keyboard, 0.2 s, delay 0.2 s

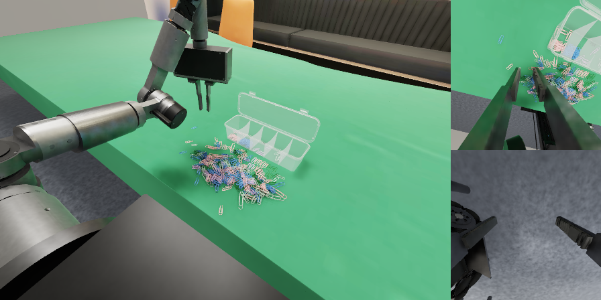R 365 945 -194, 10 99 5, 85 -6 -53, 92. L -66 311 549, -1 100 0, 95 1 -31, 19. Base. Head 35 42. Camera 447, 0 67 74, 100 0 0

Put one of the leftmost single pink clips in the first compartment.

L> d10 f18 w6 i1 q8 l1 x1
